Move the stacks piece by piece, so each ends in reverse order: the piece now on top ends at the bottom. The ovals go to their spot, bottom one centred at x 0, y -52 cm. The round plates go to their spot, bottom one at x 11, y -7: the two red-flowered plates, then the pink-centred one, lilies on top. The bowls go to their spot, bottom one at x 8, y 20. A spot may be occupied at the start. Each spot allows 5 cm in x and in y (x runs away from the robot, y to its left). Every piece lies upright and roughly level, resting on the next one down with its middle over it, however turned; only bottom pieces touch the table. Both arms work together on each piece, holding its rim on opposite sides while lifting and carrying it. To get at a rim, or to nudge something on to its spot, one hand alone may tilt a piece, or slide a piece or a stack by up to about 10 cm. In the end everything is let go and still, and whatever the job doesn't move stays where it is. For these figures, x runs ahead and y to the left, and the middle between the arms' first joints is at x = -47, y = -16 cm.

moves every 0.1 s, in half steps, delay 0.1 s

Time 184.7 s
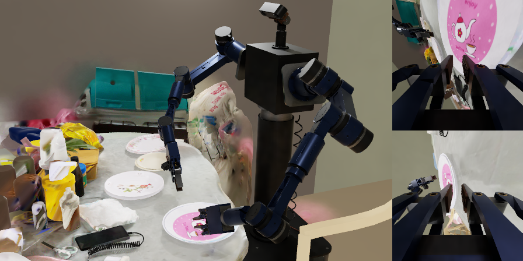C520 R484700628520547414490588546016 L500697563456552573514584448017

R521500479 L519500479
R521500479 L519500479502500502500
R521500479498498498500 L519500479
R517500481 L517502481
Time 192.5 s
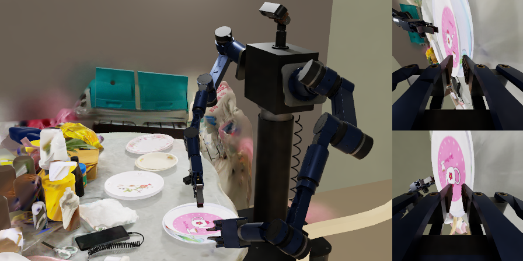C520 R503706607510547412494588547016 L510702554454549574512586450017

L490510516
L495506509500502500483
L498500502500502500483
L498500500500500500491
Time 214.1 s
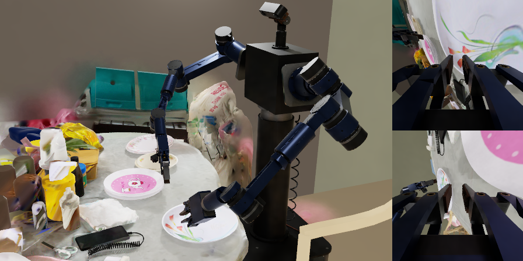C520 R472698640515551415493586551019 L489699574461564567519576438017

R522500483 L519500477
R522500483 L519502479
R524500484 L519502479
R524500484 L519500479
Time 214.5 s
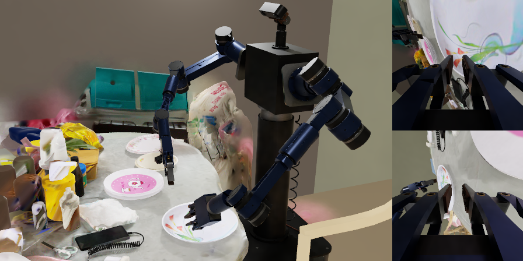C520 R476698636515551415493586551019 L493699569461564567519576438017

R524500484 L519500479
R524500484 L521502477
R524500484 L521502477
R524500482 L519502479
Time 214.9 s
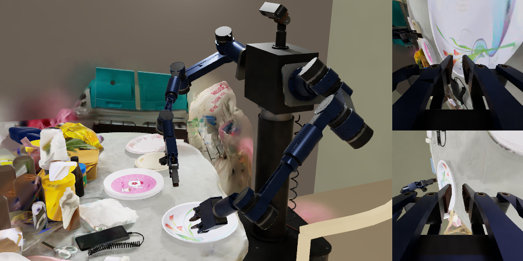C520 R481698633515551415493586551019 L498700564461564567519576438017

R524500484 L519500479
R524500484 L519500479500498502500
R524502484500502500500 L519500479
R524504484 L521502479
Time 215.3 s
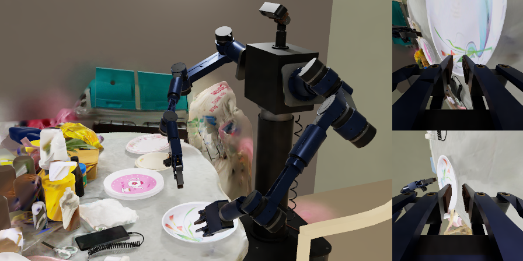C520 R485698630514551415493586551019 L501700560460563566519577438017

R524504486 L519502479
R524504486 L519502479
R515502492 L510500486
R513504492 L510500488
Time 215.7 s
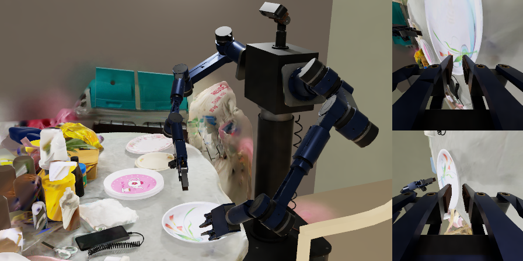C520 R490699627514551415493586551019 L506700556460563566519576438017

R517508491 L514500486
R519508491 L516502483
R517508491 L514500484
R515508492 L512500486
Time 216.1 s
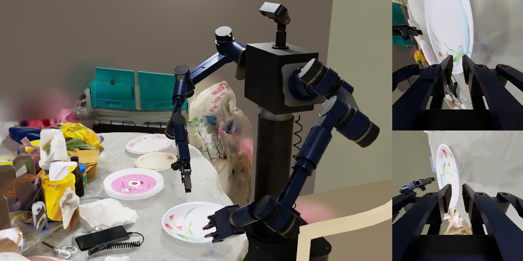C520 R492700625514551415493586551019 L508700553460563566519576438017

R513508492 L510502488
R509506493 L509502491
R509506493 L509500491
R509506495 L509500491
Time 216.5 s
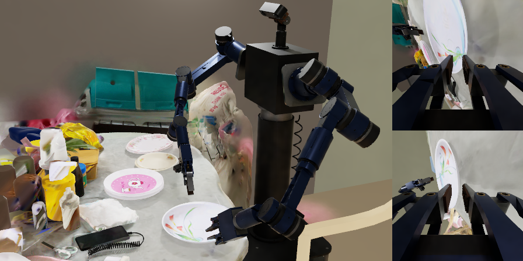C520 R494702624514551415493586551019 L510700551460563566519576438017

R509504495 L507500493
R507504495 L507500493
R505502495 L503504495
R505502493 L500506500
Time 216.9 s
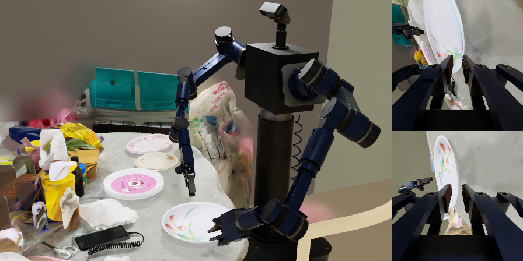C520 R496703623514551415493586551019 L512700549460563566519576438017

R503502493 L500506502
R505502493 L500506500
R503500493 L500504500
R503500495 L500504502
